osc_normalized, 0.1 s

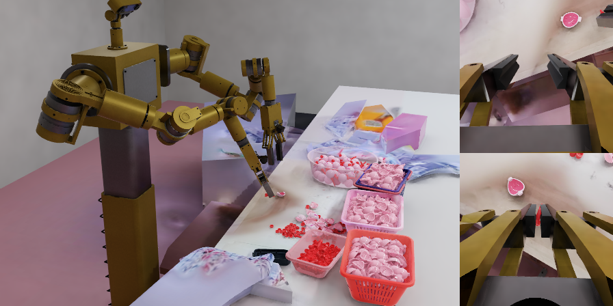R 494 92 40, 40 21 -89, 48 -88 0, 6. L 468 262 104, 14 -4 -99, -34 -94 -1, 45. Camera 977 -1679 862, -32 88 -34, 94 34 0

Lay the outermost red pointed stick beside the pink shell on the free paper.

[0.002, 0.000, -0.018, 0.000, 0.000, 0.000, 1.00, 0.000, 0.000, 0.000, 0.000, 0.000, 0.000, -0.02]
